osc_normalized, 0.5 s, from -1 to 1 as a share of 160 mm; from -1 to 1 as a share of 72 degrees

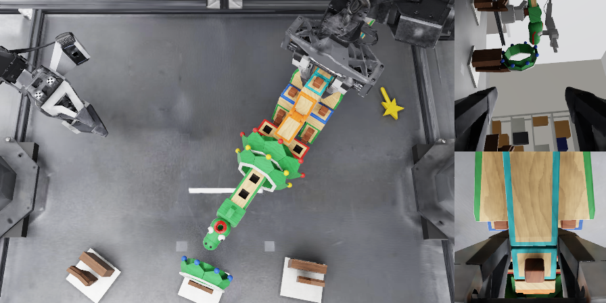R 150 -154 174, -12 9 -99, -56 -83 -1, 31. L 95 231 126, -57 -82 6, -1 8 100, 56. Camera -156 -1 806, 29 0 -96, 0 -100 0

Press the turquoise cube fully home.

[0.004, -0.007, -0.073, -0.003, -0.004, 0.000, 1.00, 0.000, 0.000, 0.000, 0.000, 0.000, 0.000, -0.99]
